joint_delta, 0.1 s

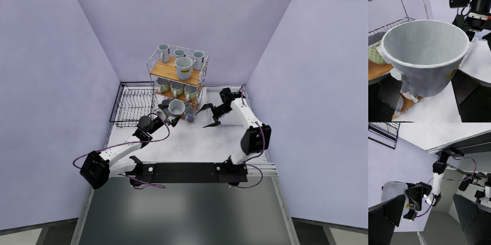R joints 10 92 83 -78 -50 67, 243 -111 253, -10 76 -64, -84 -41 -35, 91. L joints -38 60 31 41 15 11, 273 43 301, 59 -79 16, -75 -61 -25, 77. Camera -181 -1 956, 50 0 -87, -1 -100 -1

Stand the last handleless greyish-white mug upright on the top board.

R499499499500503501501 L522478589361451470459
